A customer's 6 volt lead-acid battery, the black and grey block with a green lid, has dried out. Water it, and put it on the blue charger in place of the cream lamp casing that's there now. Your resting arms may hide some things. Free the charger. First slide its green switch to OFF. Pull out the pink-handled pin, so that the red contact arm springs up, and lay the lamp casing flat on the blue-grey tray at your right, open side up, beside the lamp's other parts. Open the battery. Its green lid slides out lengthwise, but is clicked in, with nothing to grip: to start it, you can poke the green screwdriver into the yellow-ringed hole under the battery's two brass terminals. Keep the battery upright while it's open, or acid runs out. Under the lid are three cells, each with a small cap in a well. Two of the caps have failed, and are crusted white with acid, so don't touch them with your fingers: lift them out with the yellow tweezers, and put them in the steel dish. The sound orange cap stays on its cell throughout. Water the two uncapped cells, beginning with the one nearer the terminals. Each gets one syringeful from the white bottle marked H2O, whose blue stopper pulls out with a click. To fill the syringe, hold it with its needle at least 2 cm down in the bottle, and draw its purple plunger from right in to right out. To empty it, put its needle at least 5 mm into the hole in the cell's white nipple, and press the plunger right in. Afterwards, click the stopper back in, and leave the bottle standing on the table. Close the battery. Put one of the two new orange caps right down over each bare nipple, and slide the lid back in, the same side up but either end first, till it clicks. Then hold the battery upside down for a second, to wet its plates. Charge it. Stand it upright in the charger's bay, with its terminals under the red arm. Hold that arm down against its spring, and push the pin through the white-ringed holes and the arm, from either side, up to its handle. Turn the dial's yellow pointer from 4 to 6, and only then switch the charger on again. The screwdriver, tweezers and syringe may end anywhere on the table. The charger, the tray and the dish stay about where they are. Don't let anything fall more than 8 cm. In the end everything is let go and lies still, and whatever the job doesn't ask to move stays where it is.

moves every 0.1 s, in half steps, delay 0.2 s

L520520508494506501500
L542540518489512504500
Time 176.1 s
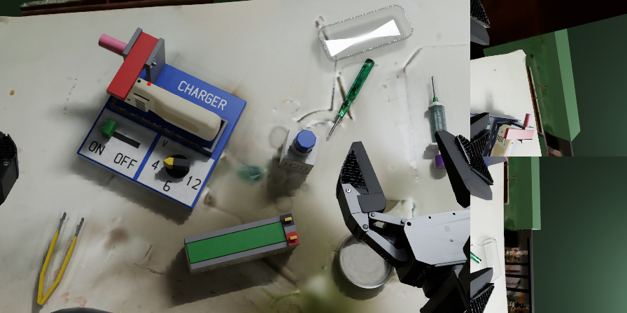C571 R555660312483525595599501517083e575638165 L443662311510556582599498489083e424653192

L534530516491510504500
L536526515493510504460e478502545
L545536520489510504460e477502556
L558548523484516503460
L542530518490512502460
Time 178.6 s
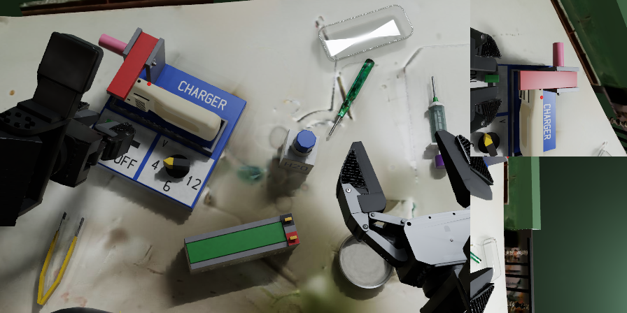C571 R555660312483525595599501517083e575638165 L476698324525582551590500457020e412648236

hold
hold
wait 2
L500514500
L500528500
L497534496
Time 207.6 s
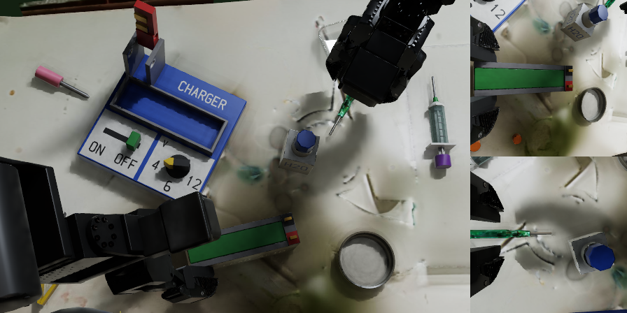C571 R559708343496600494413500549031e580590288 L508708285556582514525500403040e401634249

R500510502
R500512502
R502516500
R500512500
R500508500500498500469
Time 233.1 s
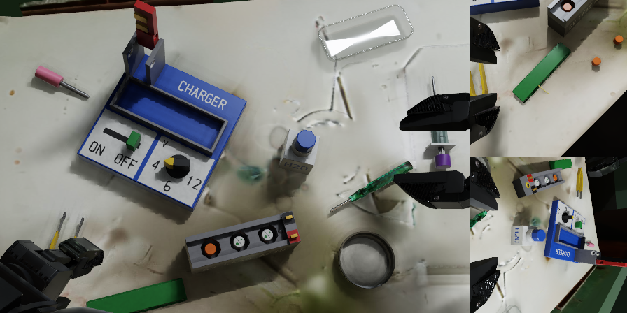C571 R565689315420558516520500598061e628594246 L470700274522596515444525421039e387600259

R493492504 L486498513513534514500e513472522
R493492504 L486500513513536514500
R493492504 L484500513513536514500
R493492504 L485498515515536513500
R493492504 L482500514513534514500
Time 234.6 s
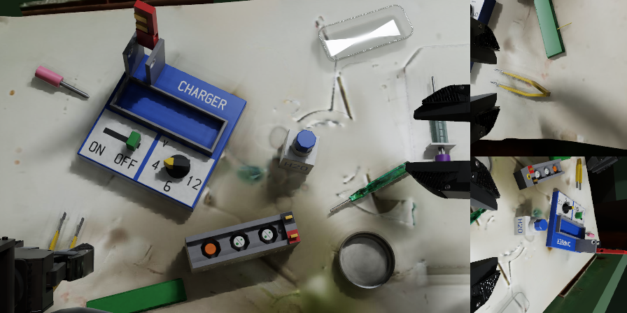C571 R568688317421558518523500597061e628593245 L462700284511593535401510506039e403579276

R492494502 L496512501507522507500
R492494502 L496512499506518507500
R494494501 L498512498508520509500e488518492
R496496501 L497510496503512505500e481518487
L498504498
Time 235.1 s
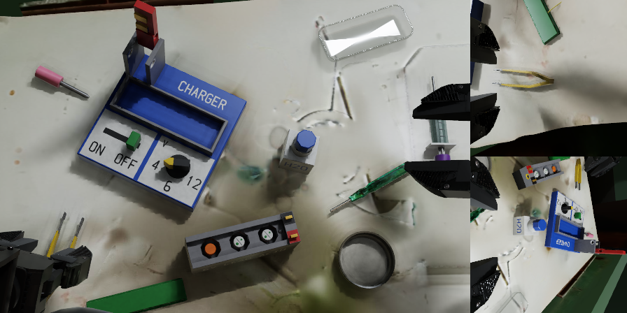C571 R567688317421558518522500597061e628593245 L461702285512591540403502525039e403580277

hold
hold
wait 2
L504514501500502500500
L507526503
L507522503e491530494
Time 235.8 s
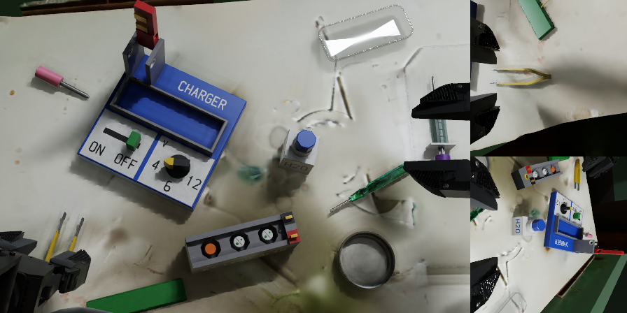C571 R567688317420558518522500598061e628593245 L461703285512591540404500528039e401582275

L506518499e483530485
L502518500
L502518498
L502510500
L502510500e485518487
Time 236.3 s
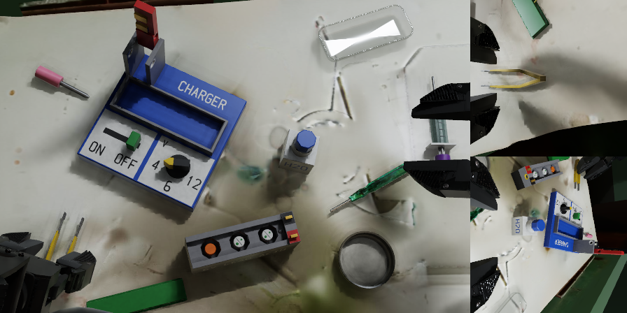C571 R567688317420558518522500598061e628593245 L462708286512591540404500528039e400587274

L502512500e483522485
L500516500
L502514500
L500508500500502500483
L502504500500502500483
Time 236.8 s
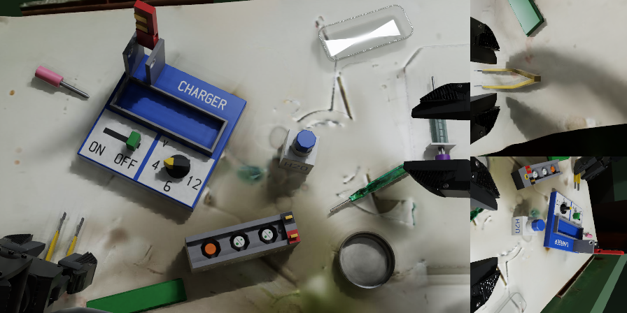C571 R567688317420558518522500598061e628593245 L462711286512591540404500528039e398591273

L502502500502500500486e495506495
L502500500502500500494e495506495
hold
hold
hold
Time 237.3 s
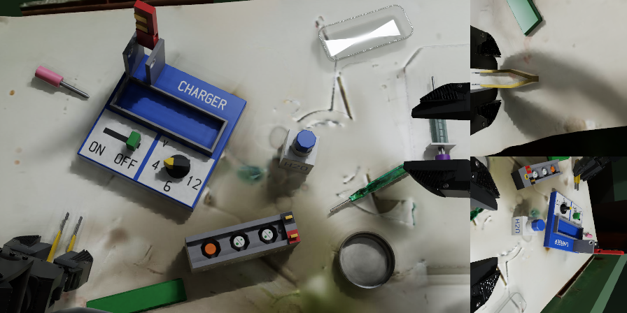C571 R567688317420558518522500598061e628593245 L462712286512591540404500528023e398592272

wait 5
L500482498498500500500
L500462498498498498500
L507456503492488491500
L511464504485480487500
L524468507482478481500e470482473
L532466508482476479500e473488475
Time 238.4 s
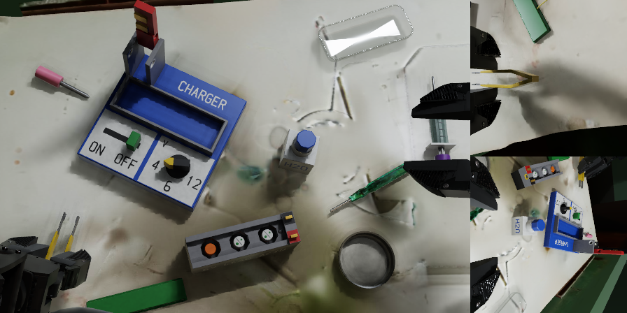C571 R567688317420558518522500598061e628593245 L463706285513592536403505523023e395588270

L536468509482474479500
L540470508482474479500
L538474509482474479500
L538476507481474477500
L538478507479474478500
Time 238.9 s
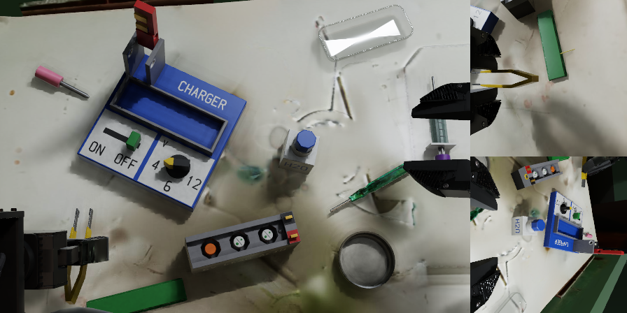C571 R567688317420558518522500598061e628593245 L470700285523595523403524499023e390585265

L538480507480474480500
L540480508480474480500
L538482507480474480500
L538484507480474480500
L540484506480474480500
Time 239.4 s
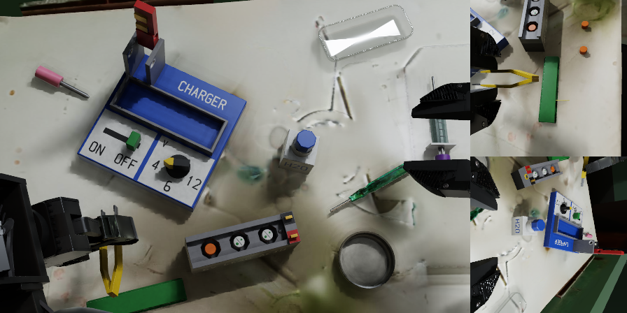C571 R567688317420558518522500598061e628593245 L480695286536592512412538471023e388587263

L540484506480474480500
L540484506480474480500
L538486507480474480500
L538486507480474480500
L540488504480474480500
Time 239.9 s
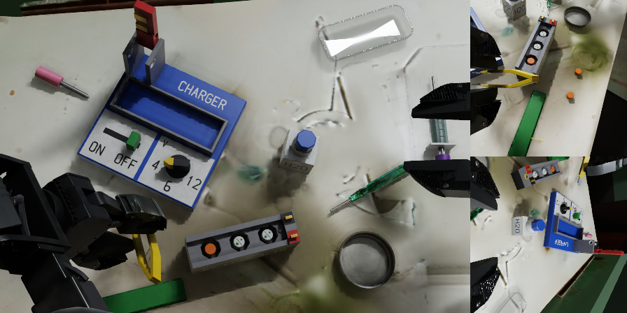C571 R567688317420558518522500598061e628593245 L490691287551586505429545445023e388590262

L540488504480474480500
L540488504480474482500
L540488506480474482500
L542490504480474480500e503534493
L540492504478474480500e502536491
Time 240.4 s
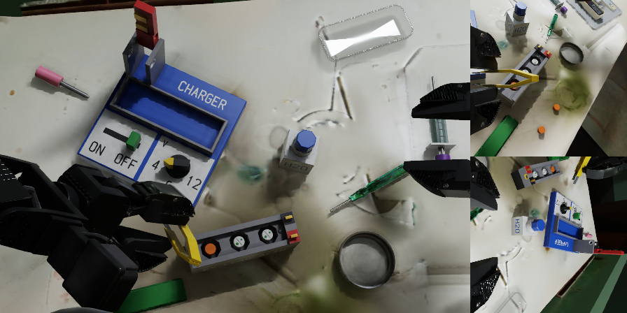C571 R567688317420558518522500598061e628593245 L500688287564577504453543423023e388595262

L540492504478474480500
L540490506480474480500
L543492502480474480500
L543494502478474480500
L543496502478476480500
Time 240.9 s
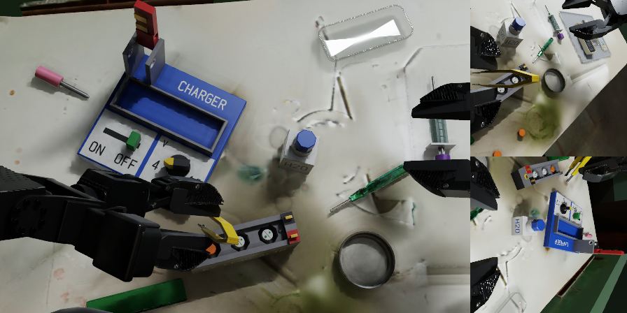C571 R567688317420558518522500598061e628593245 L510685289576565507480534408023e390603261

L542496504480476480500
L542500504480474480500
L541500502480476480500
L526502499485486489500
L520506500488488490500
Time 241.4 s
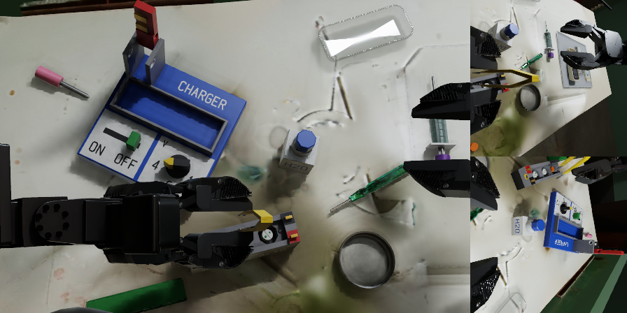C571 R567688317420558518522500598061e628593245 L520684290584552514506517402023e393611260

L521506504487486488500e510532490
L520510500488486490500e510534488
L516506501492488491500
L512506500494492493500
L506512501493494495500
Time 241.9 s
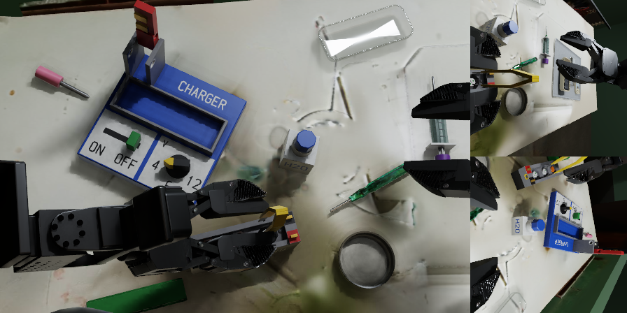C571 R567688317420558518522500598061e628593245 L525685290587546519519506402023e395618259

L506514501493494495500
L507514503495494495500
L504510501497494496500
L502504502
hold
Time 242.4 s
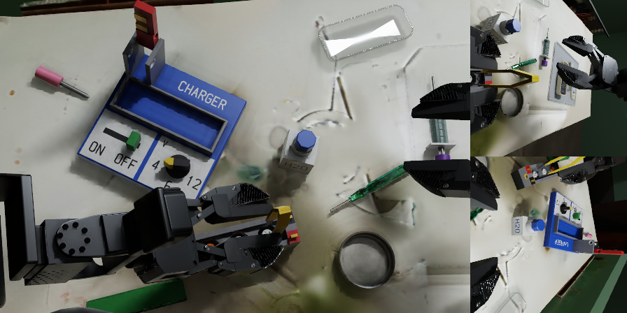C571 R567688317420558518522500598061e628593245 L527688290588543522524500403023e396621257

hold
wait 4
L500508498
L499516496500502500500
L497516496
L497516496
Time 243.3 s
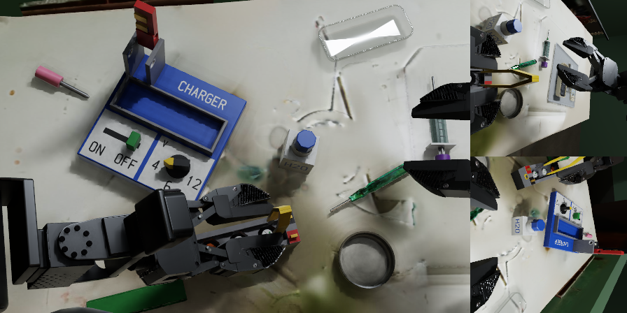C571 R567688317420558518522500598061e628593245 L527689290588542523526500403023e397622257

L500516498
L499518496
L499516496
L499516496
L499516496
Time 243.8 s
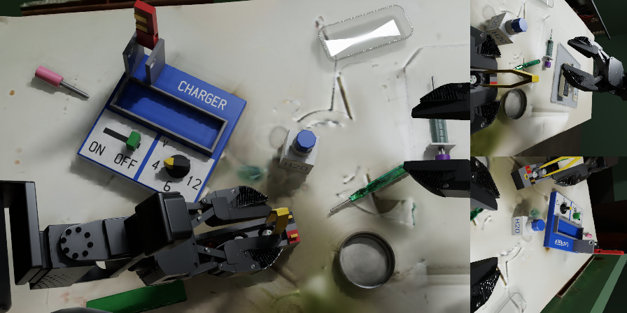C571 R567688317420558518522500598061e628593245 L527692290588542523525500403023e398624257

L499512496498502500493
L499506496498502500493
L498504498500500500494
L498504498500500500494
L498504498500500500494
